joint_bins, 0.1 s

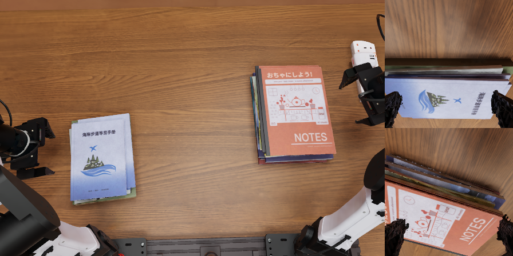R joints -25 112 101 -84 -12 46, 339 -372 157, 5 20 -98, -94 -31 -11, 89. L joints 36 99 73 -71 12 -58, 241 386 108, 2 -24 -97, 99 10 -1, 89. Camera 32 35 897, 32 -1 -95, -3 -100 0

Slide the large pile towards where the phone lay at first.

125 134 132 125 125 137 255 128 128 127 129 128 128 255
